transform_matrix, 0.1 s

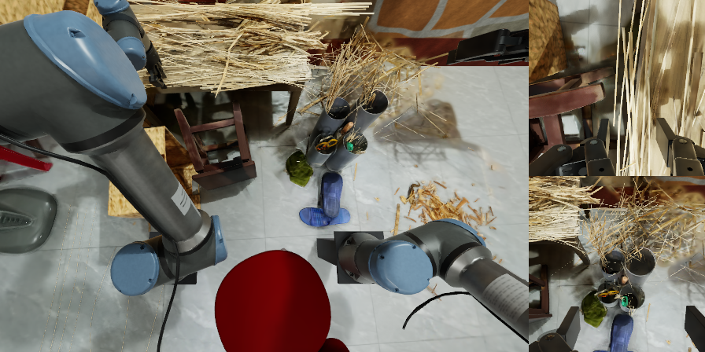R 375 -358 859, 51 2 -86, 2 -100 -2, 88. L 648 400 436, 0 0 -100, 99 15 0, 42. Camera 82 14 1183, 24 -1 -97, 0 -100 1
right matrix: 0.860 0.019 0.510 0.375 0.008 -1.000 0.023 -0.358 0.510 -0.016 -0.860 0.859; gripper: 0.088
left matrix: -0.148 0.989 -0.003 0.648 0.989 0.148 0.002 0.400 0.003 -0.002 -1.000 0.436; gripper: 0.042

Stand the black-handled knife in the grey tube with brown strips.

left matrix: -0.148 0.989 0.000 0.649 0.989 0.148 0.003 0.400 0.003 0.001 -1.000 0.434
